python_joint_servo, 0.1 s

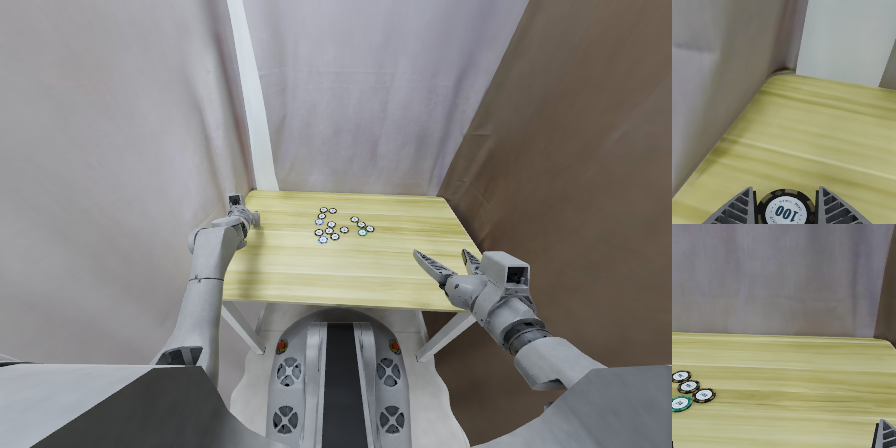R joints -143 4 8 -166 4 -23 7, 214 -256 173, 93 1 -36, 1 -100 0, 119. L joints 69 5 -8 -110 -14 51 15, 525 379 40, 83 24 -50, 29 -96 1, 36. Base. Camera -109 25 571, 74 -1 -68, 0 -100 1
right.servo_j([-2.501, 0.069, 0.146, -2.898, 0.071, -0.409, 0.124])
right.gripper.move(0.119)
left.servo_j([1.198, 0.094, -0.146, -1.915, -0.248, 0.894, 0.268])
left.gripper.move(0.036)
base.move(0.000, 0.000, 0.000)

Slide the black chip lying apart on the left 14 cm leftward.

left.servo_j([1.198, 0.101, -0.151, -1.893, -0.249, 0.870, 0.262])
left.gripper.move(0.029)
